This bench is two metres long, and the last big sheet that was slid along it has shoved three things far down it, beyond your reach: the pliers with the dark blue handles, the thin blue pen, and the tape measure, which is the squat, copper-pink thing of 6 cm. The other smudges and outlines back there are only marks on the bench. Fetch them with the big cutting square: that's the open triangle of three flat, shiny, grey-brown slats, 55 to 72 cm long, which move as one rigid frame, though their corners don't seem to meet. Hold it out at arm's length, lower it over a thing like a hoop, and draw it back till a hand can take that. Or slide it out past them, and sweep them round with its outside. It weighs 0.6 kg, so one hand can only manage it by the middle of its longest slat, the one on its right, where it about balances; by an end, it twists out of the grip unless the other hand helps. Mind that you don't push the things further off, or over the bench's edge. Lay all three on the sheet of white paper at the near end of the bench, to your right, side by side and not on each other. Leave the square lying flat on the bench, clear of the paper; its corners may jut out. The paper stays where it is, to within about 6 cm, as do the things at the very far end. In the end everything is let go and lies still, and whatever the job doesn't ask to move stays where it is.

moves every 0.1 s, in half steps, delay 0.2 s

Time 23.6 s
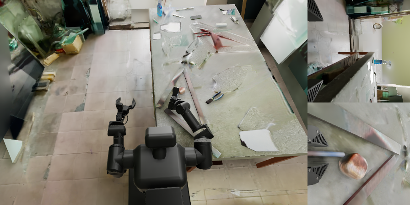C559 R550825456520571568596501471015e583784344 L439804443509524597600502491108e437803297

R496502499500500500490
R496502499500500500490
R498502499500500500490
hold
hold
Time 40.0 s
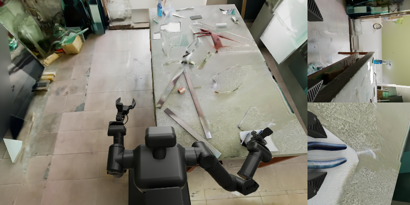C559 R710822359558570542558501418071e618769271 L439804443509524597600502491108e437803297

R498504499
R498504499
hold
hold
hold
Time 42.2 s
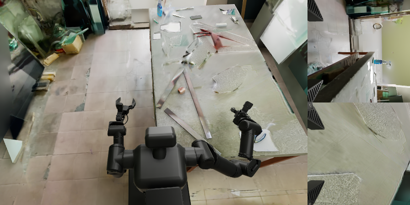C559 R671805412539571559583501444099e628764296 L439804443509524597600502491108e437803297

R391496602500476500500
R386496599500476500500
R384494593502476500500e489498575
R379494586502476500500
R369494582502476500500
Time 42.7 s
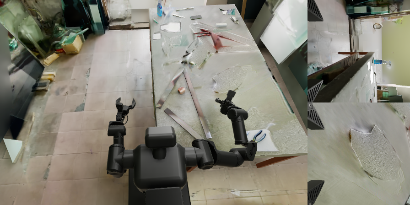C559 R643805437526571566593501463099e629761314 L439804443509524597600502491108e437803297

R366494577502476500500
R362496570500476502500
R361496566500478502500
R360496562502478500500
R358498558502476500500
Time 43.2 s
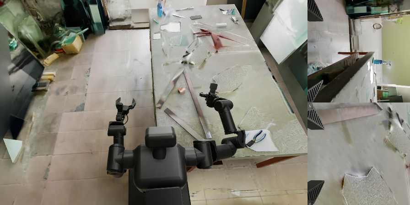C559 R610806454511571569599501483099e620764331 L439804443509524597600502491108e437803297

R357498556502476501500
R359498556500478502500e427512567
R368500552500480500500e426508563
R376496548500482502500
R410496536500486502500
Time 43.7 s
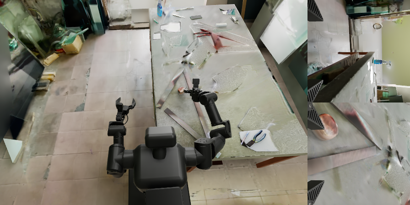C559 R575807468498571570600501503099e606768347 L439804443509524597600502491108e437803297

R440496524502490500500
R476496512
R491496504
R501496504
R500498502
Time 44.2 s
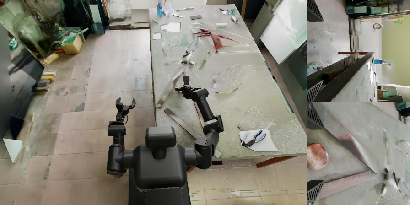C559 R562807473492571570599501510099e598766354 L439804443509524597600502491108e437803297

R500498502
hold
R499502506500490500500
R498508509500480500500
R510514514500472498500
R510520516500466498500
R513532511501478498500
R512544505501492498500
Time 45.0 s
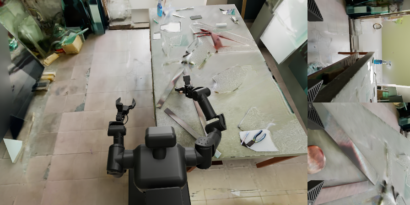C559 R560810475476570567595502531099e600763354 L439804443509524597600502491108e437803297

R503558497
R503562497
R499550496
R501536496
R500516498498500500460
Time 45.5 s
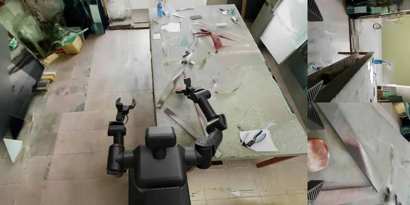C559 R561822476475570567594501534099e601763354 L439804443509524597600502491108e437803297

R500508498498500500460
R500502500500500500460
R500500500500500500460
R500500500500500500460
R500500500500500500460
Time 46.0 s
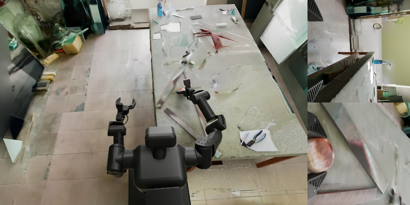C559 R561824476475570566594501534070e601764354 L439804443509524597600502491108e437803297

R500500500500500500460
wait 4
R504480499
R506460499
R528440497502506500490
R546432495504512501490
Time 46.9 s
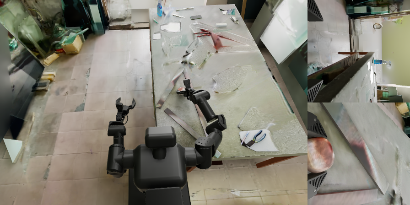C559 R561822475475572565594501535070e602764353 L439804443509524597600502491108e437803297

R582454481502522501490
R608478468502528500490
R632492458500532498490
R638492457500534500490
R644492456502536500490e539514439
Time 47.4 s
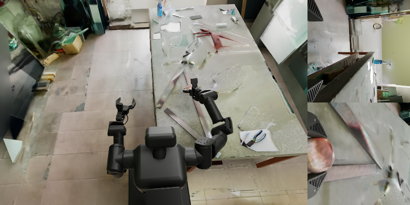C559 R582813469488571569599501516070e611763345 L439804443509524597600502491108e437803297

R642492456502536500490e533514441
R641494452500536502490
R643490454502536500490
R643490452502536500490
R640492450500536500490
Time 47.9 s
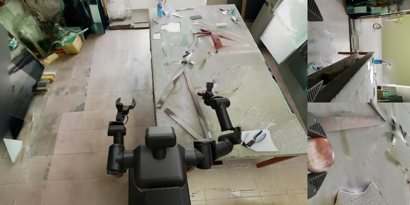C559 R618812457511571570599501484070e620765332 L439804443509524597600502491108e437803297

R641492444500536500490
R638490439502536500490e513506458
R635492429501538498490e508512457
R628496424500538500490
R622496418500538500490
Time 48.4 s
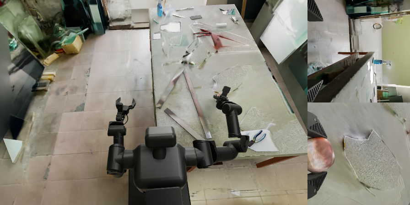C559 R652811442533571563588501453070e625764321 L439804443509524597600502491108e437803297

R619494412502538500490
R611496406502538500490
R608496400502538500490
R602496394502538500490
R597496389500538500490
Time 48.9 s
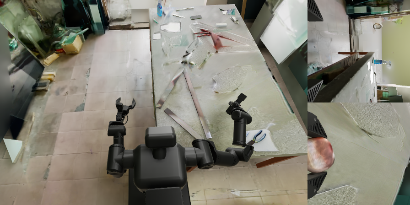C559 R681811419552571548568501427070e626767310 L439804443509524597600502491108e437803297

R590498384500536500490
R587496383502536500490
R586498377502538500490
R584498377502538500490
R584498375502536500490
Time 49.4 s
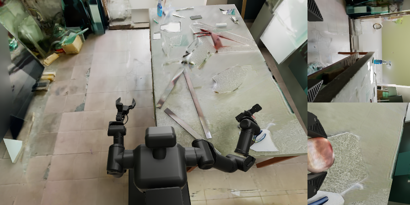C559 R703811390564571529541501409070e625770299 L439804443509524597600502491108e437803297

R581498374500536500490
R583496373500538500490
R582496376502538500490
R574498386501534498490
R566500398500530498490
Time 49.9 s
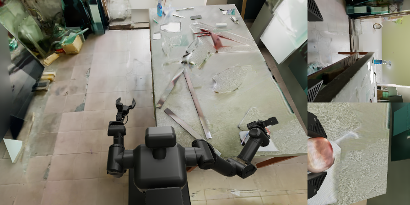C559 R723811359570571508510501400070e624770293 L439804443509524597600502491108e437803297

R547498427500520500490
R534492453500514500490
R520490479501508498490e502498508
R509492494
R500496502
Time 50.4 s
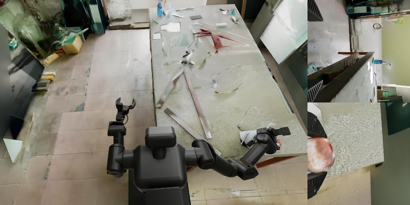C559 R734812342571570495493500400070e625769292 L439804443509524597600502491108e437803297

R502494501
R502492501
R502492501
R502494501
R502496501
hold
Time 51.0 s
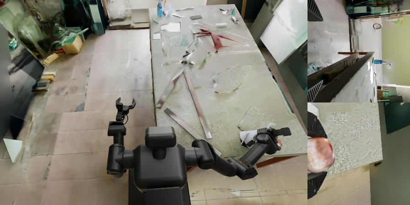C559 R734812342571570495492501400070e625769293 L439804443509524597600502491108e437803297

hold
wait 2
R498516499
R497534497499500502490
R493546496
R493544497
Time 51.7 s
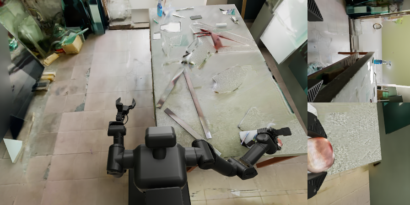C559 R734814342571570495492501400070e625770293 L439804443509524597600502491108e437803297

R494534499
R496528499
R498516500500500500517
R496508501500500500517
R498504500500500500515
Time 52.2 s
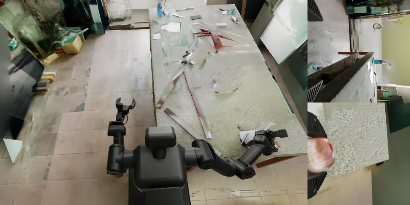C559 R733821342571571495492501400070e623771293 L439804443509524597600502491108e437803297

R496506499499500502507
R496508499
R496506501
R498504500
hold
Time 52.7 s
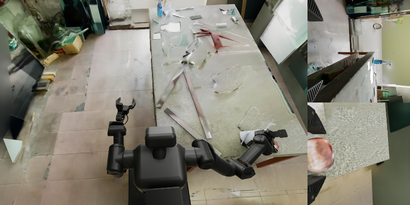C559 R733821342570571495492500400085e623771293 L439804443509524597600502491108e437803297

hold
hold
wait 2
R500480500
R500458500
R500424500
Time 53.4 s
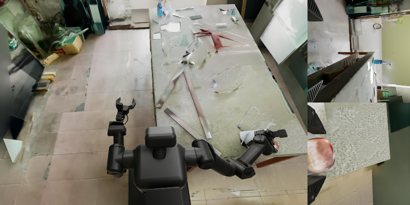C559 R732821342570572494492500400085e624771293 L439804443509524597600502491108e437803297

R494408499
R478398503
R462396503
R466420502
R476446502
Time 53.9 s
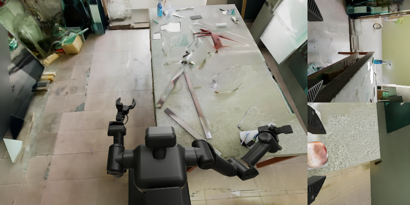C559 R727799342570572494492499400085e625769292 L439804443509524597600502491108e437803297

R487478499
R498492500
hold
hold
hold
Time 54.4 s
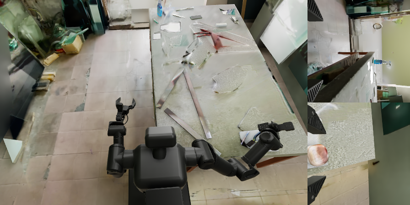C559 R724792343570571495493500400085e625769292 L439804443509524597600502491108e437803297

hold
hold
hold
hold
hold
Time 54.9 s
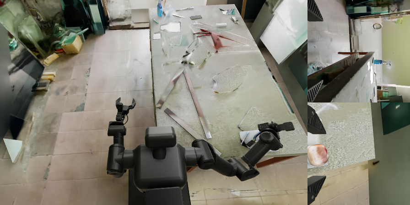C559 R724792343570571495492500400085e625769292 L439804443509524597600502491108e437803297

hold
hold
hold
hold
hold
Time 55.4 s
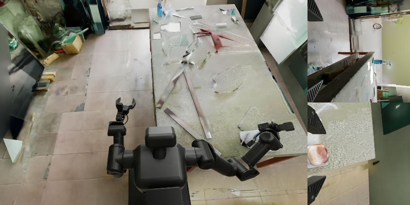C559 R724792343570571495492500400085e625769292 L439804443509524597600502491108e437803297

done
